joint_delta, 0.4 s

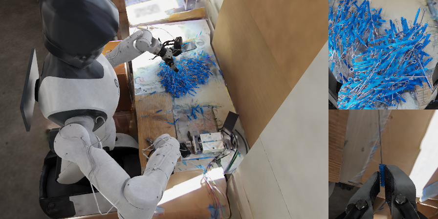R joints 26 -40 -51 -119 19 35 46, 299 -236 71, 1 -1 -100, 41 -91 1, 5. L joints 88 -75 -111 -118 58 -24 -65, 455 341 186, 78 -21 -59, -27 -96 -1, 120. Camera 239 -619 1202, 7 54 -84, 99 -13 0

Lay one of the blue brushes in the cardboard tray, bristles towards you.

R407579547541611605396496
